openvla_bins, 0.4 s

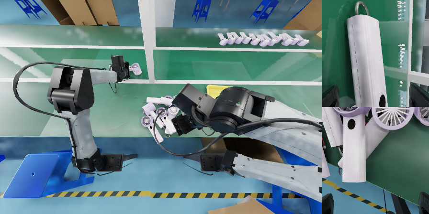R 100 66 408, -14 24 96, 88 -41 23, 80. L -267 -298 698, -12 -54 83, 8 -84 -53, 68. Camera 550, 2 -44 -90

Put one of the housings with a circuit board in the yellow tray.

111 138 134 126 127 127 205 129 117 105 128 129 127 179
